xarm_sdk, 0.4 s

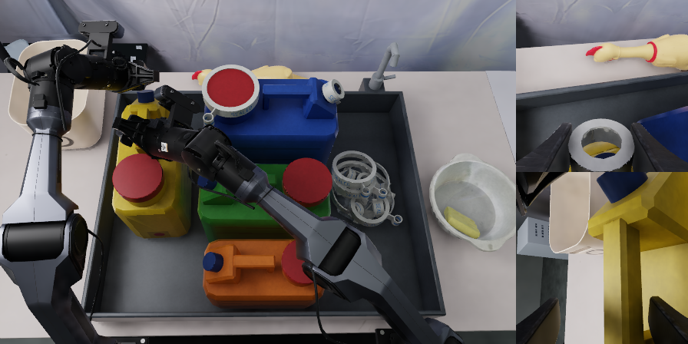R 398 237 249, 46 68 -57, 2 -65 -76, 61. L 526 243 268, 55 -32 -77, -23 -95 23, 40. Camera 2 23 920, 42 -2 -91, -2 -100 1
right.set_servo_cartesian([397.6, 236.8, 249.5, -126.8, -18.1, -21.0])
right.set_gripper_position(524)
left.set_servo_cartesian([526.4, 242.8, 267.9, 163.7, -36.6, -3.9])
left.set_gripper_position(337)

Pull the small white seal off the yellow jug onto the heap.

right.set_servo_cartesian([382.1, 203.8, 310.3, -127.3, -18.2, -23.7])
right.set_gripper_position(529)
left.set_servo_cartesian([524.7, 229.6, 279.5, 173.0, -39.4, -12.9])
left.set_gripper_position(0)
